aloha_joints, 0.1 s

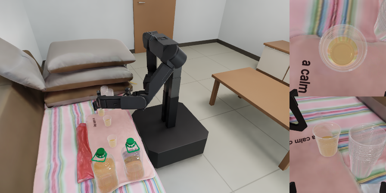R joints 2 -1 59 -88 1 -78 17, 436 -48 139, 89 -33 -32, -33 -94 4, 80. L joints 43 -7 -41 52 21 -58 -42, 606 -26 132, 6 -58 -81, -100 -8 -2, 78. Torso joints 160. Base. Camera 676 1166 1018, -29 -77 -56, -94 35 0
[0.750, -0.122, -0.724, 0.906, 0.360, -1.019, -0.741, 0.78, 0.042, -0.010, 1.027, -1.535, 0.018, -1.370, 0.292, 0.80, 0.160, 0.000, 0.000, 0.000]

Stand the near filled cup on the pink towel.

[0.815, -0.056, -0.774, 0.792, 0.304, -1.060, -0.650, 0.80, 0.123, -0.038, 0.943, -1.535, -0.088, -1.336, -0.008, 0.80, 0.160, 0.000, 0.000, -0.002]
